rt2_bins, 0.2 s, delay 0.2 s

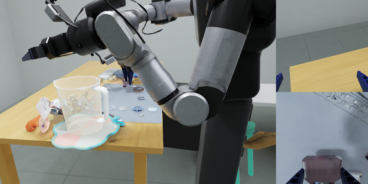R 366 -155 57, 0 0 -100, 59 -81 0, 50. L 534 221 240, 95 -14 -27, -15 -99 -2, 103. Camera 111 752 346, 21 -92 -34, -98 -22 0

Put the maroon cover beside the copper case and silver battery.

0 126 129 116 128 129 129 160 128 128 128 128 128 128 0
